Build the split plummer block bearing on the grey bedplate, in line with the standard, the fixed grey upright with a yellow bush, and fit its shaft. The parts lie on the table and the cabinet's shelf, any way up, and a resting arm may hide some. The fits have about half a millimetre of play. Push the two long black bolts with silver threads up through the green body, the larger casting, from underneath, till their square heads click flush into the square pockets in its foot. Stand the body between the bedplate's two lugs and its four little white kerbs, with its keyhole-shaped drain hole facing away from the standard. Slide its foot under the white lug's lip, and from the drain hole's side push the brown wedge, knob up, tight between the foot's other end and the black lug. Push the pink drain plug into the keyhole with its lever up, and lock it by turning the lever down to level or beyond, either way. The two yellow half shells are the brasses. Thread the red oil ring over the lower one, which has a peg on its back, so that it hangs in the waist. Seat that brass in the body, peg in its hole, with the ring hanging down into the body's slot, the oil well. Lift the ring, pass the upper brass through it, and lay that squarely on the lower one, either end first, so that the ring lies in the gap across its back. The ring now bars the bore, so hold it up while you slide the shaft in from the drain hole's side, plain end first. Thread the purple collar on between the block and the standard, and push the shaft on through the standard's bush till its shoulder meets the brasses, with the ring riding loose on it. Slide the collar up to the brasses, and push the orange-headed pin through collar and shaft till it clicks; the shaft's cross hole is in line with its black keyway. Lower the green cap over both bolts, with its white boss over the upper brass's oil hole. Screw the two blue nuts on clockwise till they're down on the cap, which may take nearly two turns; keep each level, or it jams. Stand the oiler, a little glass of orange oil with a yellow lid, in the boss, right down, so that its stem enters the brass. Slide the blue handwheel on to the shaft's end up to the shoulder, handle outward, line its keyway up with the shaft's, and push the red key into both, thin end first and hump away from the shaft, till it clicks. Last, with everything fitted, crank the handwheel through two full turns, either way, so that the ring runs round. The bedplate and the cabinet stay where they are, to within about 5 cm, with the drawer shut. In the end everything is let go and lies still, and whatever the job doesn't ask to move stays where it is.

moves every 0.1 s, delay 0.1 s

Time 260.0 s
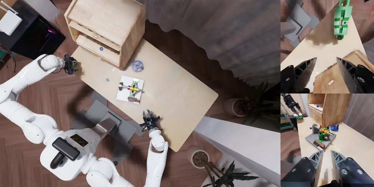C587 R512782232468561572591498542021e510711115 L374802322528595515475492596057e311711254

L478506508500497506500
L483504506499498504500
L483504506499499505500
L483504506500499505500
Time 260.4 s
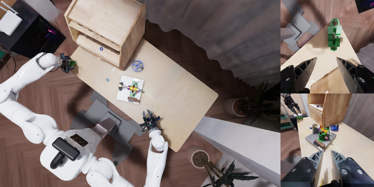C587 R512782232468561572591498542021e510711115 L366804324521597515473491596057e311711254

L487503505500499504500
L489503504
L491502503500499502500
L492502502500499502500
